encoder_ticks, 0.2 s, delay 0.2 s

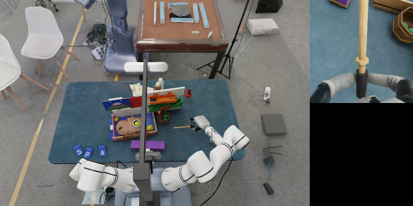R joints 35 -76 -18 -72 -82 73 22, 369 -295 101, 2 58 -81, 94 27 21, 15, tips 3 99 118, -12 114 148, -15 79 83, -30 81 74, -49 81 77. L joints -19 -118 19 -71 114 70 129, 203 18 81, 90 -2 -43, -3 -100 -1, 43, tips 6 88 128, 26 127 147, 27 71 84, 38 80 72, 51 86 60. Camera -151 -24 1290, 52 -2 -85, -4 -100 0
2446,1179,1845,1230,1115,2884,2295,15,3,99,118,-12,114,148,-15,79,83,-30,81,74,-49,81,77,1832,704,2261,1236,3342,2840,3515,43,6,88,128,26,127,147,27,71,84,38,80,72,51,86,60

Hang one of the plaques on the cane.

2460,1082,1872,1305,1085,2916,2387,0,3,99,118,-12,114,148,-15,79,83,-30,81,74,-49,81,77,1832,704,2261,1236,3342,2840,3515,50,6,88,127,26,126,147,27,71,84,38,80,72,51,86,60
